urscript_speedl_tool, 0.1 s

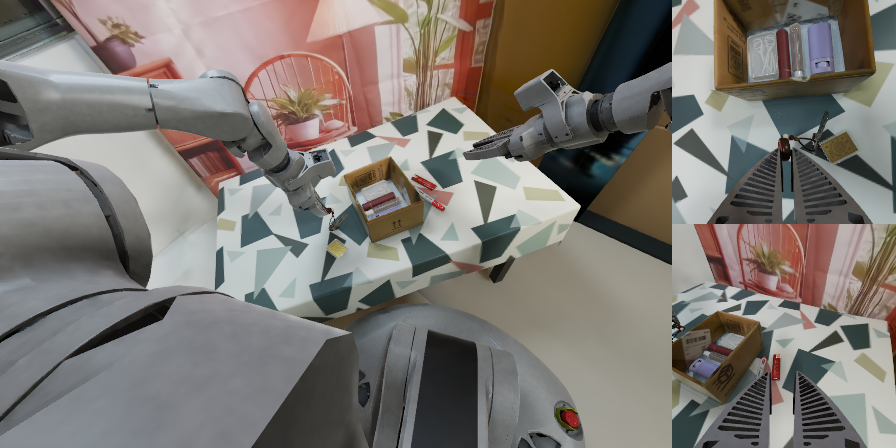R 234 470 529, -49 64 58, 76 0 64, 30. L -160 555 484, 12 97 23, 25 20 -95, 12. Base. Head 25 54. Camera 643, -17 78 60, 98 22 0

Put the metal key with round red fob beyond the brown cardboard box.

speedl(in_tool([0.000, 0.000, 0.000, 0.00, 0.00, 0.00]), a=5) # right
rq_move(192) # right
speedl(in_tool([-0.005, 0.000, -0.004, 0.00, 0.00, 0.00]), a=5) # left
rq_move(242) # left
set_base([0.000, 0.000, 0.00])
set_head([0.00, 0.00])
